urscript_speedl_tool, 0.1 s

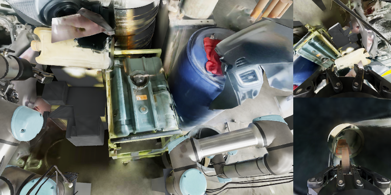R 625 1311 285, -15 95 26, -81 4 -59, 25. L -343 589 403, 9 83 55, -89 -17 42, 74. Camera 1707, 11 88 47, 99 -12 0

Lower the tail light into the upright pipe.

speedl(in_tool([0.038, 0.005, 0.129, 0.00, 0.00, 0.00]), a=5) # right
rq_move(254) # right
speedl(in_tool([0.000, 0.000, 0.000, 0.00, 0.00, 0.00]), a=5) # left
rq_move(38) # left
